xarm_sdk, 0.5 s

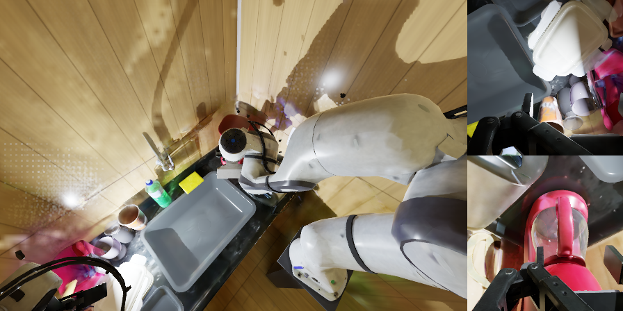R 485 -337 298, 36 -36 -86, 71 71 0, 65. L 382 263 405, 19 -9 -98, 43 90 0, 88. Camera 150 0 921, 43 -43 -79, -71 -70 0
right.set_servo_cartesian([484.6, -336.9, 298.2, -179.7, 30.6, 135.1])
right.set_gripper_position(625)
left.set_servo_cartesian([382.2, 262.9, 404.9, 180.0, 12.0, 154.8])
left.set_gripper_position(847)

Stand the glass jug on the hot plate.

right.set_servo_cartesian([486.7, -336.5, 299.2, -179.9, 30.6, 135.1])
right.set_gripper_position(620)
left.set_servo_cartesian([382.2, 262.8, 405.0, 180.0, 12.0, 154.8])
left.set_gripper_position(850)
